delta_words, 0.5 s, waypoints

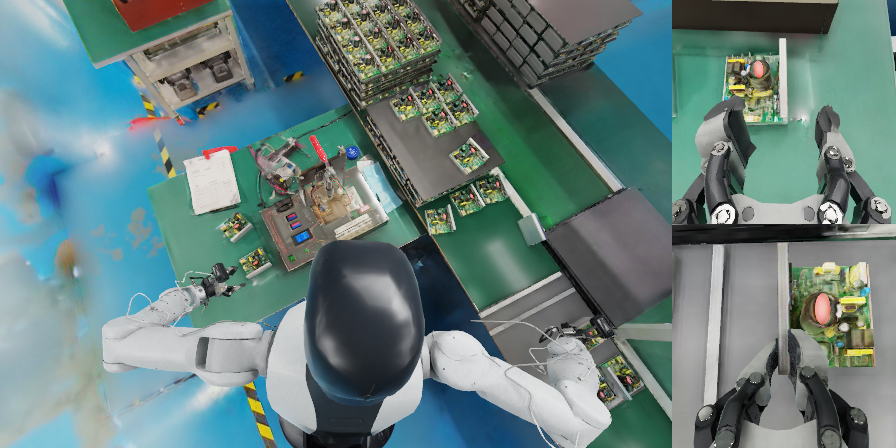R 880 1148 -38, 66 67 33, 44 0 -90, 8. L -382 1200 158, 72 53 45, 54 0 -84, 59. Camera 1299, 0 95 31, 100 -1 0

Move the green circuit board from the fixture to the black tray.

R right 4 down 1 near 2 cw 1 tipright 1 close 8 L right 0 tipaway 0 open 1
